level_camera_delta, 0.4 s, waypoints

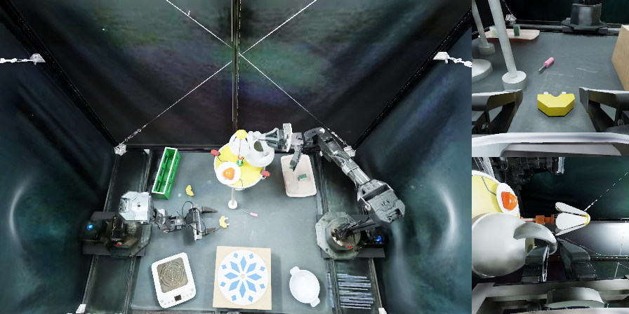R 99 866 489, -99 8 -7, -8 -100 0, 14. L -74 1201 264, 96 22 17, 17 -1 -99, 66. Camera 1250, 1 90 43, 100 -1 0

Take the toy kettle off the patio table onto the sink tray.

R508485416499492500486 L510482592501488495501
